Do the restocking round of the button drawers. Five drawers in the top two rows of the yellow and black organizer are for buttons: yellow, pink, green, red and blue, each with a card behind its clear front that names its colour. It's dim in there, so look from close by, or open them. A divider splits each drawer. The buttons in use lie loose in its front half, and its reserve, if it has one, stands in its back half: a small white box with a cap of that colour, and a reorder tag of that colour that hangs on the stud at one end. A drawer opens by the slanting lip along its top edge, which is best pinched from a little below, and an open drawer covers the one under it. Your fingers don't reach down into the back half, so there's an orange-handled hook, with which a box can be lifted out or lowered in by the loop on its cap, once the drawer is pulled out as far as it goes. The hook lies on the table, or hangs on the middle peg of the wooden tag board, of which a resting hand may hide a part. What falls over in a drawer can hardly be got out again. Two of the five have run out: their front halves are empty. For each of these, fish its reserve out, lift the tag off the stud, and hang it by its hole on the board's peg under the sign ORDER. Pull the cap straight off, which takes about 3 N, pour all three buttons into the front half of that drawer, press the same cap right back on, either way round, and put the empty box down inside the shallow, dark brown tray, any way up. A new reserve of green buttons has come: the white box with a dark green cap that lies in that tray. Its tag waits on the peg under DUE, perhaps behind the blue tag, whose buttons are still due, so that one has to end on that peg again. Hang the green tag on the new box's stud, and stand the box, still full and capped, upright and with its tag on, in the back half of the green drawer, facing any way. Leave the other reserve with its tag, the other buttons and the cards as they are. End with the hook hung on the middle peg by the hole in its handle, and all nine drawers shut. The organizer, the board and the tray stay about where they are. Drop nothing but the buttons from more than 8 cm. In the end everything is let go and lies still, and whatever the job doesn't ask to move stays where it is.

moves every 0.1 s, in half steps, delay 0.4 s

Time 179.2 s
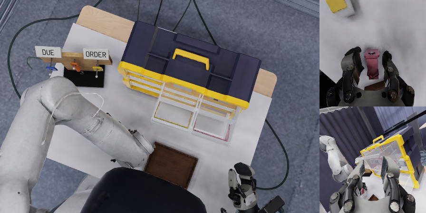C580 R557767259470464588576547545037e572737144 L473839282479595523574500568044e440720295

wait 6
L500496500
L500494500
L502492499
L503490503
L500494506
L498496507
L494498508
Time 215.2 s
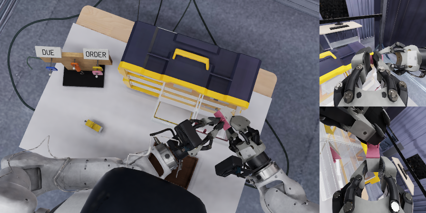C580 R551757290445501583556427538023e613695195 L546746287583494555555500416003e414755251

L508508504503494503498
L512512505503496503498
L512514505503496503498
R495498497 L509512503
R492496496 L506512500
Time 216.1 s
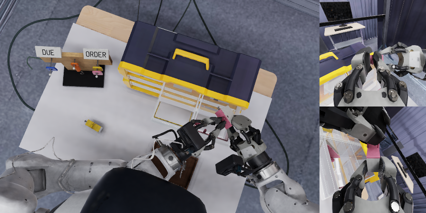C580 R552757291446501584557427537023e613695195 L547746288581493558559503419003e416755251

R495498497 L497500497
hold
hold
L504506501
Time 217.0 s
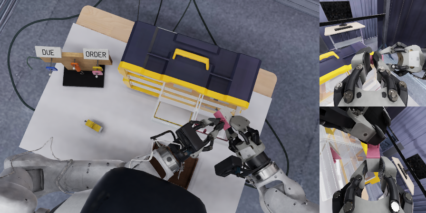C580 R551757290445501584557427538023e613695195 L546746287581494558559503419003e415755251

R491494497 L509514503
R488494495 L505512503
R486494494 L504512501
R486494494 L504512501
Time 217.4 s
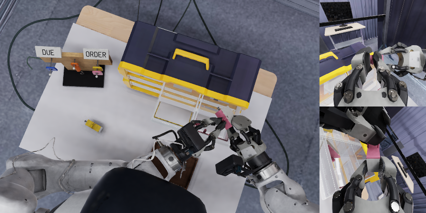C580 R552757291446502584557427538023e613695195 L547747288581493559559503419003e417755250

R486494496 L504512501
R486494496 L504512501
R486492494 L504512501
R486492494503494501490 L504510501
R486494496503494501490 L504510501
R486494496 L504510501
R486492496 L504512501
R486492496 L503510501
R486492496 L503510501
R486492496 L497504499
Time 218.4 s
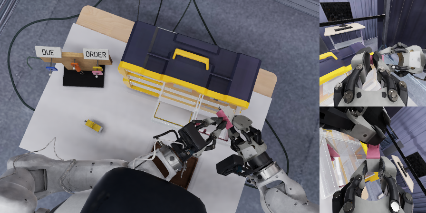C580 R553758291447502585557427537023e613695194 L548747288581493559559503419003e417755250

R486492496 L490496495
R486494496 L492498496
R491496499
R496498499
R496498499
R496498499
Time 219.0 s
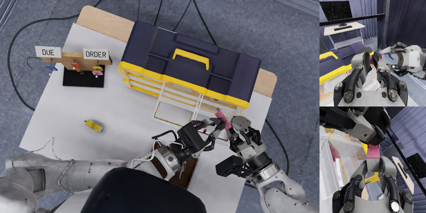C580 R551757290445501584557427538024e613695195 L547746287581494558558503419003e416755251

R496498499
R496498499
R496498499
R496498499
R496498499
R496498499
R496498499
R496498499
R496498499500500500517
R496498499500500500517
R497498499500498500514
R505502503
R508502504
R509502503
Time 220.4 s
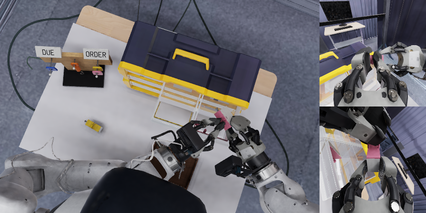C580 R550757290445501583557427538031e613695195 L546746287581494558558503419003e416755251

R509502503
R509504503
R509504501
R509504501
R509504503
R509504503
R509504503
R509504503
R509504503
R509504501
R507504502
R507502502
R507504502
R506504500
R504502501
R504502501
R504502501
R504502501
R504502501
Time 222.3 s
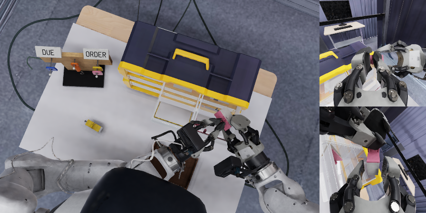C580 R550756290444501583556427539039e613695195 L547747287581494558558503419003e416755251

R504502501
R504502501
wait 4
R514500479 L495494497
R528500457 L489488493
R532500448 L485488486501504502498
R528496449 L483494478499506503498
R521494460 L475506460499516509498
R514494470 L467516441498526513498
R505492482 L472514457499520509498
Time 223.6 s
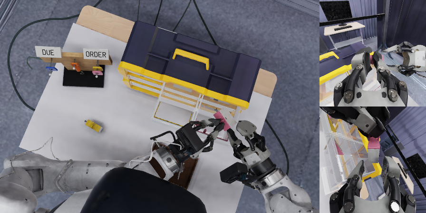C580 R555757285444502583556427539039e613695188 L546745286582495558558503418003e414755251

R502494487 L473514456499522509498
R500494485 L469518443498528513498
R496496489 L472514457499520511498
R496496493 L475520460500520513498
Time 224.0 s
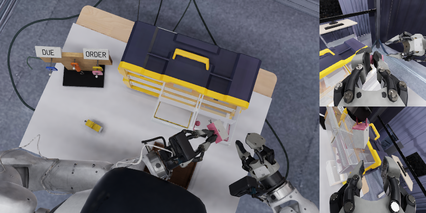C580 R560757278445502583556427539039e612695177 L541746279588500548548506413003e407752253

R494494494 L472532452499528517498
R492496496 L480522469499518511498
R491494499 L485530478499518511498
R491494499 L483550468499526517498
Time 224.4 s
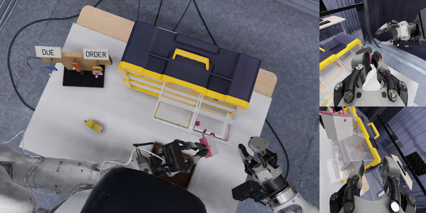C580 R562757275445502584556427538039e611696172 L535751268594508532531507405003e397747256

R491496499 L484540484502516512498
R491496499 L489544491500514513498
R491496499 L491560486499520517498
R491496499 L492558494501516516498
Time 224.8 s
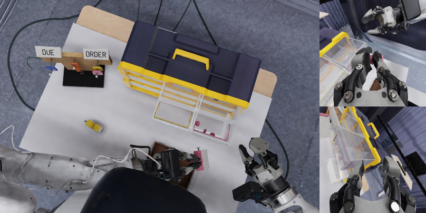C580 R562757275445502584556427538039e610696171 L532757260597518515513508401003e391743259

R491496499 L496558499503516516498
R491496499 L497566499501518516498
R491496499 L499572503502516518498
R491496499 L498572501502516518498
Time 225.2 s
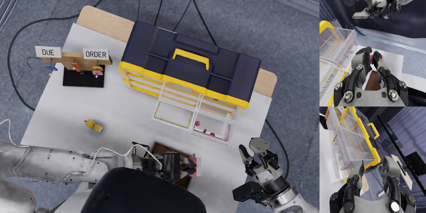C580 R562757275445501584556427538039e610696171 L529768257596529502499508400003e390740263

R494498500 L498572501502516518498
R496498499 L498572501502516518498
L497572499502514520498
L497574499502512520498
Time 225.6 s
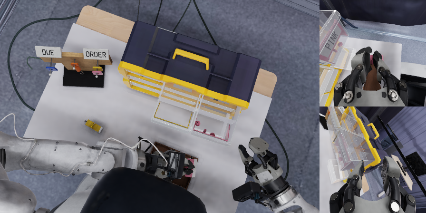C580 R562757275445501583556427538039e610696171 L529780256592539491487508401003e393740266

L497572497500512521498
L495572497501510523498
L496572499502508520498
L497568497504508518498
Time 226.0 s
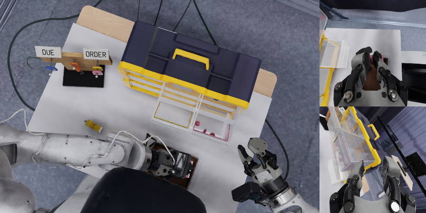C580 R561756275444501583556427538039e610696171 L528795255584551481475506403003e399742269

L496544499502504512498
L500534500
L500536500501500504498
L497538499
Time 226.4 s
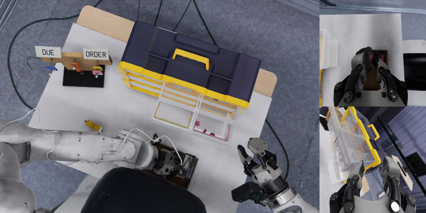C580 R561756275444501583556427539039e610696171 L527812253572565475466501406003e407744270

L497530497
L497526499
L499520496
L499516496
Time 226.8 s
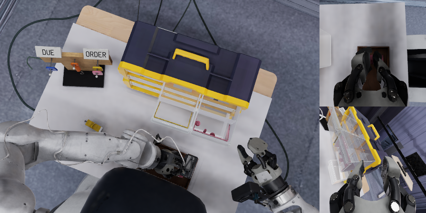C580 R561756275444501583556427539039e610696171 L527819254569568475465501406003e410746270

L497516497501502502498
L497516499
L500514500
L500510500
